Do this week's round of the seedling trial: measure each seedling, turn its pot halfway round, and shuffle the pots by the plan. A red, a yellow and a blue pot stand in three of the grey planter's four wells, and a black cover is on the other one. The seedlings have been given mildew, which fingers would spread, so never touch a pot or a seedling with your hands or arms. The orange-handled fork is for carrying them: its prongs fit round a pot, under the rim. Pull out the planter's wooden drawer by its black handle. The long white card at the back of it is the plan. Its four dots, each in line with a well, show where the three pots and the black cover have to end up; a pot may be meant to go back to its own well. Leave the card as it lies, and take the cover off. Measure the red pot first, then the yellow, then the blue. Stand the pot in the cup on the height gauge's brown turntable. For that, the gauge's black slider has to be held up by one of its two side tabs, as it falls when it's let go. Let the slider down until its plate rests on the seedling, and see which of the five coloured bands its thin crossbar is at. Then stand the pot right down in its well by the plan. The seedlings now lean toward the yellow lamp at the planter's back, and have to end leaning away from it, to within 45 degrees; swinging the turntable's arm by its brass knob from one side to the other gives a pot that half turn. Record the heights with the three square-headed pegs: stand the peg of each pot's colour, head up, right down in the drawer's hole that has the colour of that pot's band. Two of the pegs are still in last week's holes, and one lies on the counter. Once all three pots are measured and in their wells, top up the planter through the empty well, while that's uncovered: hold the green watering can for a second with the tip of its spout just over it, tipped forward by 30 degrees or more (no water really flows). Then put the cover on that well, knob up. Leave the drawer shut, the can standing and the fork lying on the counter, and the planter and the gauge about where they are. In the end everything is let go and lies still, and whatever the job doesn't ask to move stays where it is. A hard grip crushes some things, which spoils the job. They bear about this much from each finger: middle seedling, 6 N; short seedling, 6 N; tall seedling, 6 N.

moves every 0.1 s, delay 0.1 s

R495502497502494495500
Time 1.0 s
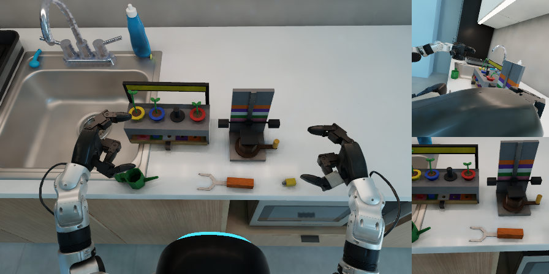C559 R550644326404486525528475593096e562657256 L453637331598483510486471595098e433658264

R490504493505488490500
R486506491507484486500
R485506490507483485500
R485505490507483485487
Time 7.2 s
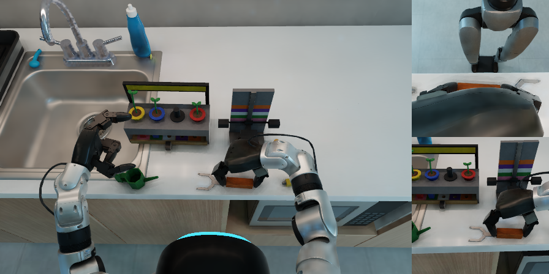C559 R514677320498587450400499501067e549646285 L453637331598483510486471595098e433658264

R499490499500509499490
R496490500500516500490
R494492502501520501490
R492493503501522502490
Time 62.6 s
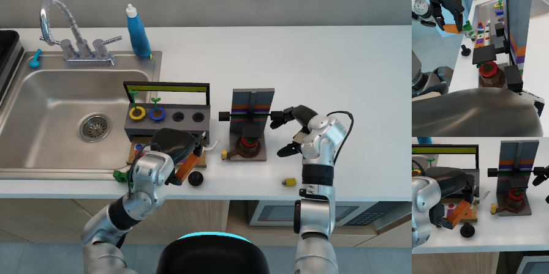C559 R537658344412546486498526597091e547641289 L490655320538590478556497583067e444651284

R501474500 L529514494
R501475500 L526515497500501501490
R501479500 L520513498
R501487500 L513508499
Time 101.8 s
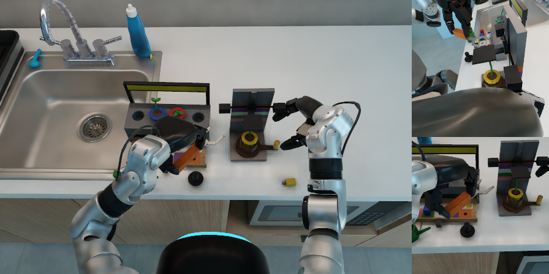C559 R537650345412545486498526597092e551636290 L489653325532590470571498570066e439645286

R500488499 L518515500500511501490
R500490499 L514513500500509500490
R500490500 L511511500500507500490
R500489500 L510510500500506499490
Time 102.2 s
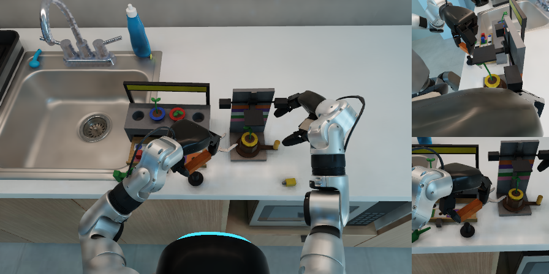C559 R537645345412545486498526597092e551633291 L494659325527590467578499562066e442647287

R500491500 L508509499499505500490
R500493500 L507508498499504500490
R500493500 L507508498499504500490
R500493500 L507507499500504499490
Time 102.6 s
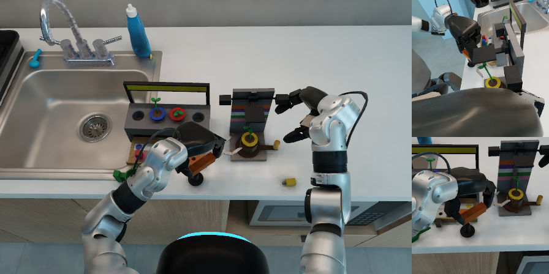C559 R537643345412545486498526597092e551632291 L496661325526590466580499559066e443647287

R500493500 L507507499500504499490
R500496500 L506505498
L504502498
L503500498
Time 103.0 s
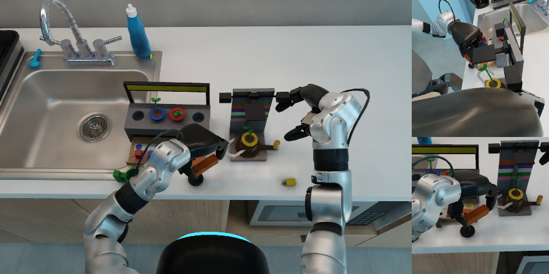C559 R537641345412545486498526597092e551631291 L497663325525590466582499557066e444648287

L502500499
L502500499
L503499499
L502499498
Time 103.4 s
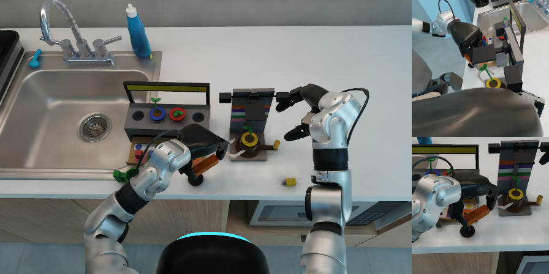C559 R537641345413547486498526597092e551630292 L497663325525590465582499557066e444648287

L502499499
hold
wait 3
L503500502
L505501505
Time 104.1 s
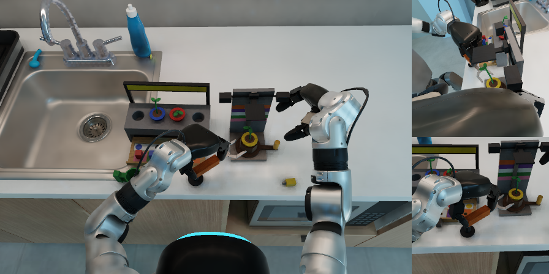C559 R537641345413547486498526597092e551630292 L498663325526590465583499556066e444648287

L507501507
L507502508
L508502508
L509503508
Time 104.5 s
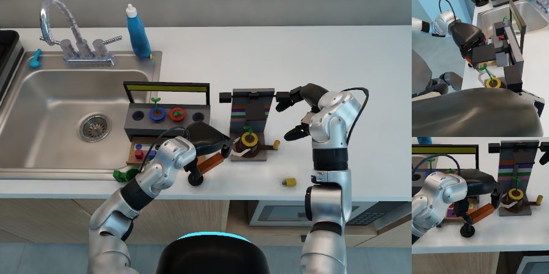C559 R537641345413547486498526597092e551630292 L501664327526590464583498556066e447647289

L510503509
L510502510
L511501511
L511501511
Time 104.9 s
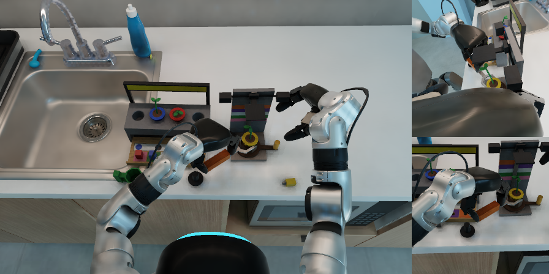C559 R537641345413547486498526597092e551630292 L505664330526589464582498557066e451646291

L508501507
L503502504
L500491502
L499481501
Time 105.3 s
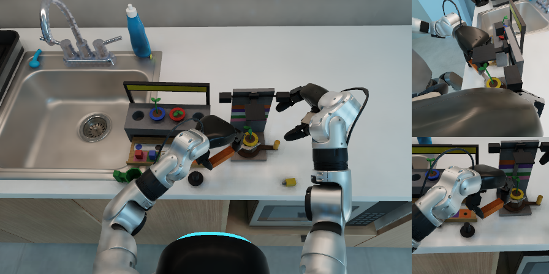C559 R537641345413547486498526597092e551630292 L507663331525590464583499556066e453644293

L499473501
L499471501
L487480492500493499490
L475489484500488499490
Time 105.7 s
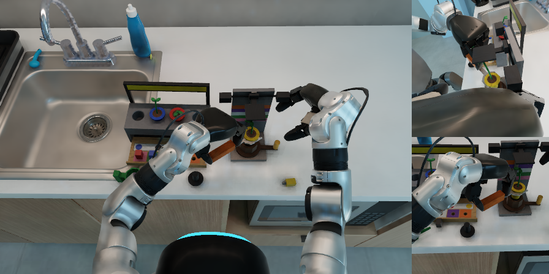C559 R537641345413547486498526597092e551630292 L506655331525590464582500557066e452642293

L469484482501482499490
L471475486503479500490
L474472495502477500490
L474475503502476500490
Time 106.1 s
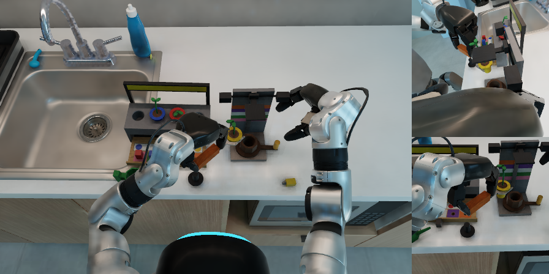C559 R537641345413547486498526597092e551630292 L496649325531590470568501573066e446642292

L477485516502478499490
L479495523502480499490
L482501525501484500490
L486500520502488500490
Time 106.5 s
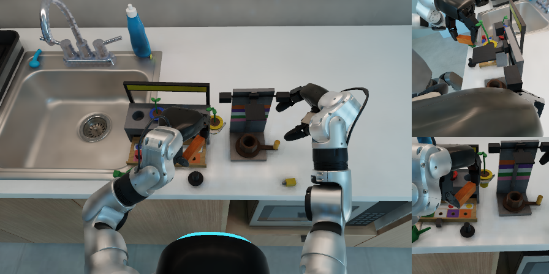C559 R537641345413547486498526597092e551630292 L490646331538590477551500586066e445640292

L489500517502491501490
L491500516502492501490
L492501515502493501490
L493501513502494500490
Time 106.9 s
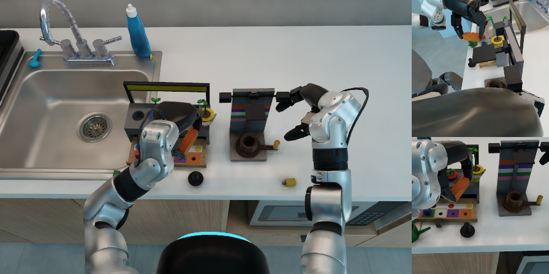C559 R537641345413547486498526597092e551630292 L487647335540590480544500590066e445639293

L493501512502494500490
L493501511502494500490
L493501511502494501490
L494500511502495501490
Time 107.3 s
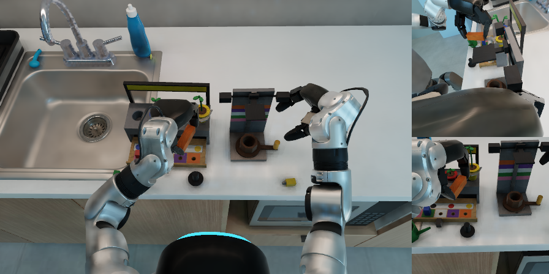C559 R537641345413547486498526597092e551630292 L486648338541589482539500592066e446639293

L495499508502496501490
L496498505502498501490
L497498503
L497498503
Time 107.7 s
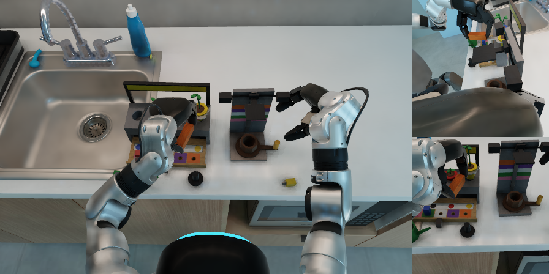C559 R537641345413547486498526597092e551630292 L485648339541589483537500593066e446639293

L497498503
L497498503
L497498503
L498499502
L499499501
hold
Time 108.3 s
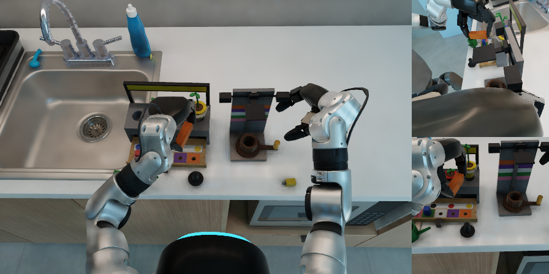C559 R537641345413547486498526597092e551630292 L485648340541590485536499593066e446639293

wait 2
L500502501
L500504501
L500508501
L501511500
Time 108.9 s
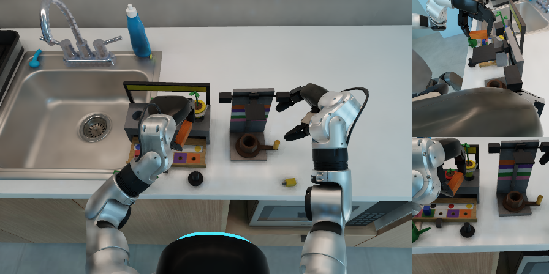C559 R537641345413547486498526597092e551630292 L484648341541590486536498593066e446640293

L501515499
L501516499
L501515498
L501513499
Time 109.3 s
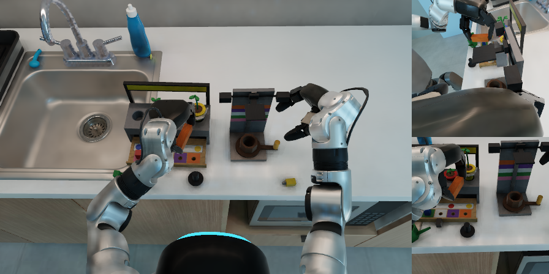C559 R537641345413547486498526597092e551630292 L484653341541590486536498593066e446642292

L501512499
L501512498
L501512498
L501511498
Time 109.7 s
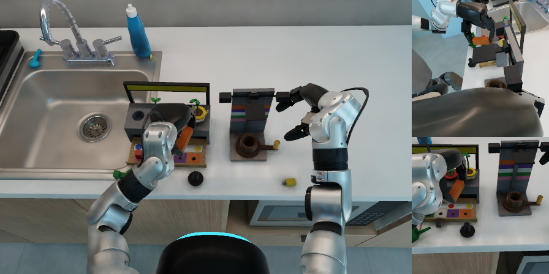C559 R537641345413547486498526597092e551630292 L484656341541590486536498593066e446643291

L501508498
L501506498
L501505498
L501504498
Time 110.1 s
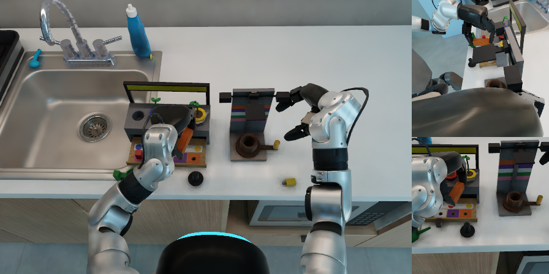C559 R537641345413547486498526597092e551630292 L484657341541590486536498593066e446644290

L501504498
L501504498
L501504498
L501502499
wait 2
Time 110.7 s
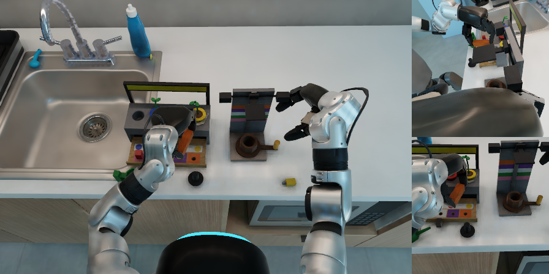C559 R537641345413547486498526597092e551630292 L485657340541590485536499593066e446645290

hold
L498500494
L495500489
L494500484499500501490
L494500482
L491500476
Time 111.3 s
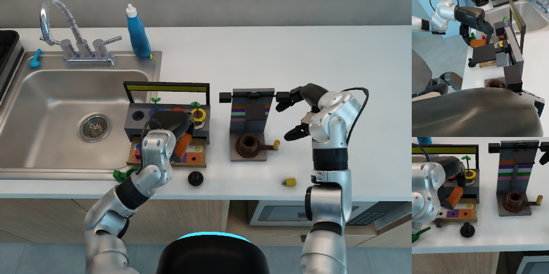C559 R537641345413547486498526597092e551630292 L483657336540591485537499593066e443646288

L489499471
L482492471500496499490
L476485474500493499490
L476483481501491499490
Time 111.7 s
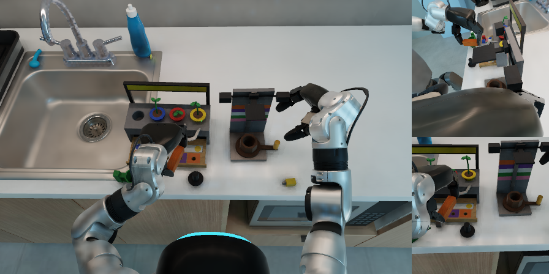C559 R537641345413547486498526597092e551630292 L477656326539591485534501594066e437646284

L472488491501492498490
L470496499500493498490
L469499502499494498490
L476498503500496499490
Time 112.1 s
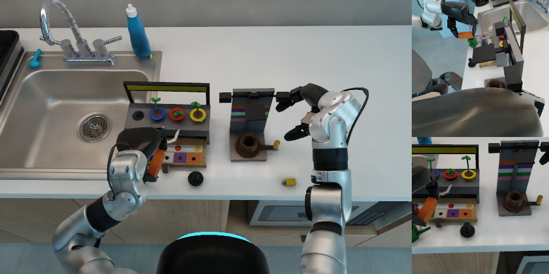C559 R537641345413547486498526597092e551630292 L467653325541590489525500597066e431644279

L481501506
L486504508
L489506508
L491505507
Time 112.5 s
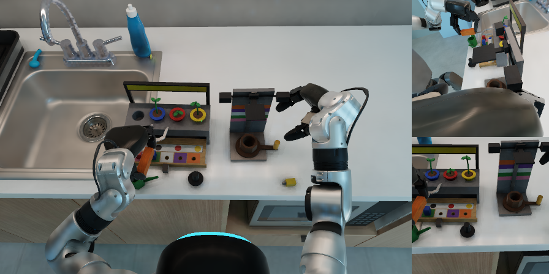C559 R537641345413547486498526597092e551630292 L462654327541591491523499597066e429644276

L492505506
L493505505
L493505505
L493505505
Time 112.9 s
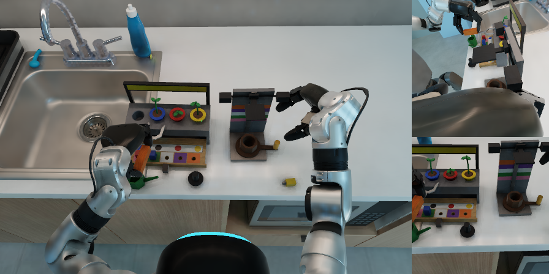C559 R537641345413547486498526597092e551630292 L459656329541591491523499597066e429645275

L495504503
L497502501
hold
hold
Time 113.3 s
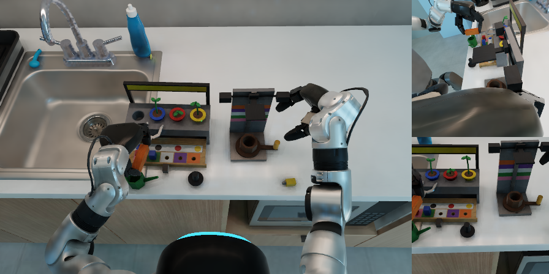C559 R537641345413547486498526597092e551630292 L459657330541591491523499597066e429645275

hold
hold
hold
hold
hold
